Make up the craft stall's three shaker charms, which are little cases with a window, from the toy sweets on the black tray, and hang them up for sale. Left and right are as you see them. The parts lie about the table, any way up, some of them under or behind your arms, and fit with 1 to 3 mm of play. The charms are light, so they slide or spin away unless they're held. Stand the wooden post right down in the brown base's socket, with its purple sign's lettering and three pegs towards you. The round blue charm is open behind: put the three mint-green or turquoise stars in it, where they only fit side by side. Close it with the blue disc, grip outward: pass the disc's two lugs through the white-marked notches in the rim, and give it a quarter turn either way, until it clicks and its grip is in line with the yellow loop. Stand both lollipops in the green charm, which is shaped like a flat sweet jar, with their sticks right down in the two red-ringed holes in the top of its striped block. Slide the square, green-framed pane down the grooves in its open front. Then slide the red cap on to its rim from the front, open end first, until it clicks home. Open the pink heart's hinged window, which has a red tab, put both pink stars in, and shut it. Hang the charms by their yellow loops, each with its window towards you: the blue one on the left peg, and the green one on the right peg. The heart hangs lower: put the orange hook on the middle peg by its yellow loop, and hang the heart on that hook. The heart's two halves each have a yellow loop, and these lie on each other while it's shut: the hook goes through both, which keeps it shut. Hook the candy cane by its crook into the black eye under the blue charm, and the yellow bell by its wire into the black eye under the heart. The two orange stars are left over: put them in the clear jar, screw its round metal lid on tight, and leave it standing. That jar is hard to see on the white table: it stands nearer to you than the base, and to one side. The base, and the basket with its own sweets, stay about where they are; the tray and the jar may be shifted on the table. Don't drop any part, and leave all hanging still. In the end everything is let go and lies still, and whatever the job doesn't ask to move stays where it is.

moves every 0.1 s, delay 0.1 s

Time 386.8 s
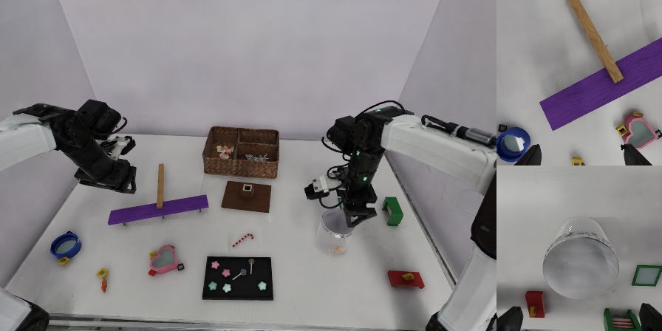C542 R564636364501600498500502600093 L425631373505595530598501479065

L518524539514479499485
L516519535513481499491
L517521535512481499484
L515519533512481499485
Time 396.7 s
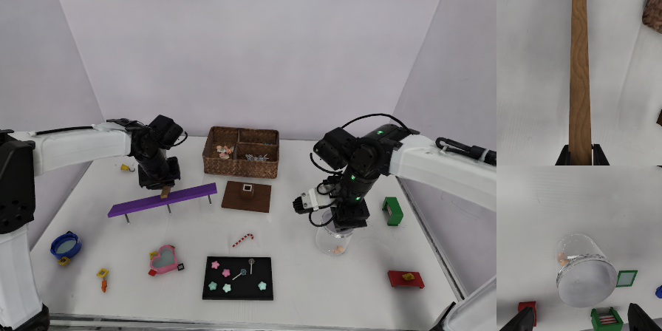C542 R555633356500597525491475596069 L448646390504595532596488524016

R482489498522503507491 L528469461485501486490
R481488499523504508491 L528468458484501486490
R483490499521504508495 L525470460485501487490
R481488499521504510491 L528468459484502486490
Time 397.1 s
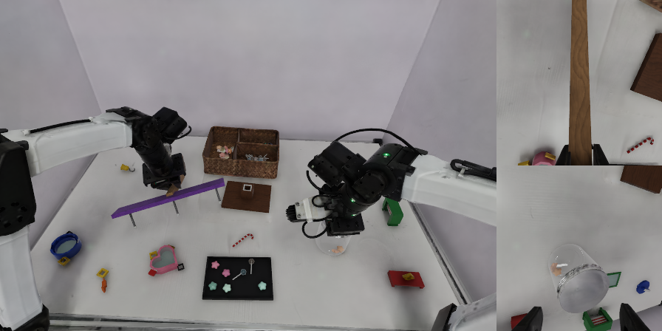C542 R549631352495591541490459590060 L456640383515597520595480525016

R481486500522504512491 L529468457483502485490
R482488500520504512494 L526470460484502487490
R481486499520504514491 L528470458483502486490
R480484500521505516491 L528470456481502486490
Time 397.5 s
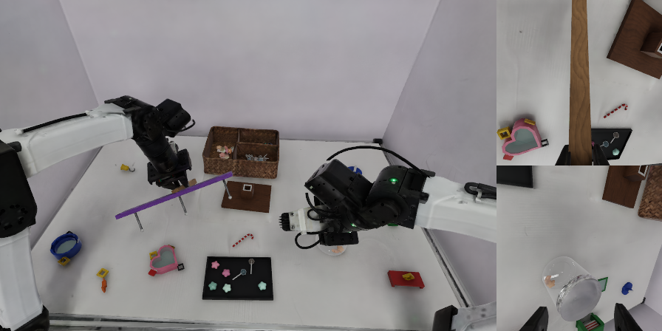C542 R544629349488583554492445583048 L464633375527596509592471525016

R481486500519505516495 L525473459482502487490
R480484499519506518491 L528473457481502486490
R479483499519506520491 L529474455480502486490
R481484499517506519494 L527477458481502487490
